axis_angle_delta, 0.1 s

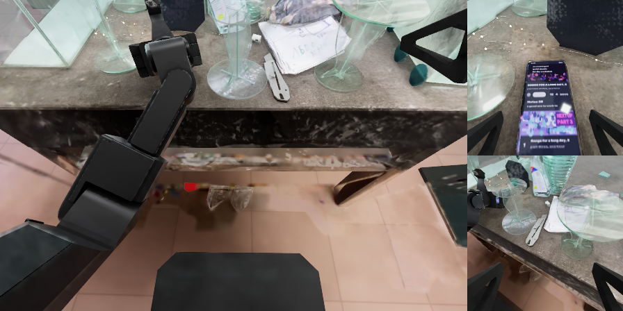R 478 -222 217, 75 43 -50, 50 -87 1, 99. L 702 193 30, 80 31 -51, 36 -93 0, 99. Base. Camera 221 24 354, 50 0 -86, 1 -100 1

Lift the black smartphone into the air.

right position: 0.0 0.0 0.0; rotation: -0.68 0.73 0.04 0.1
left position: 0.2 0.0 -0.2; rotation: 0.00 -0.99 -0.13 0.3; gripper: 10.0
base: 0.0 0.0 0.0
